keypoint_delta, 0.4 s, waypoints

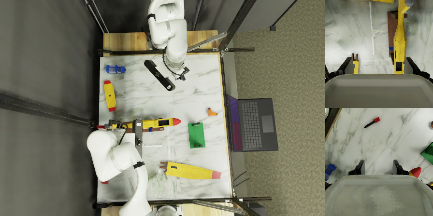R 56 1000 353, 0 100 0, 65 0 -76, 59. L -170 947 14, 8 100 3, 0 -3 100, 88. Camera 1284, 0 98 17, 100 0 0

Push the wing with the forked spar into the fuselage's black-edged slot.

R500500500497500503503500497 L690510447550497490514493484
